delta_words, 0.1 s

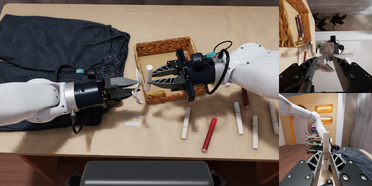R 21 641 394, -99 0 -14, -14 0 99, 14. L -17 686 392, 99 -1 14, -1 -100 -1, 39. Camera 851, -1 88 48, 100 1 0

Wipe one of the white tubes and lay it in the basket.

R left 2 up 3 away 1 tipaway 0 close 14 L right 2 down 11 near 3 tipright 5 close 39
